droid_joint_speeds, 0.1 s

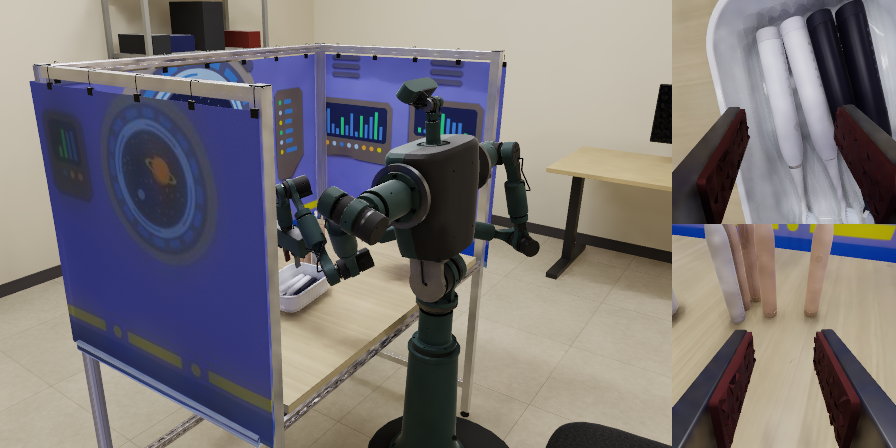R joints 86 -80 39 119 -41 -50 -138, 361 -205 122, 87 30 -39, 33 -94 1, 26. L joints -114 -126 117 -102 12 117 68, 438 106 117, 14 -33 -93, -98 10 -18, 39. Camera -716 1440 885, 56 -76 -34, -81 -59 0

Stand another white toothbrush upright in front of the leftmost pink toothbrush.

[0.00, 0.00, 0.00, 0.00, 0.00, 0.00, 0.00, 0.70, -0.31, 0.31, -0.76, 0.22, -0.63, 0.01, -0.43, 0.56]
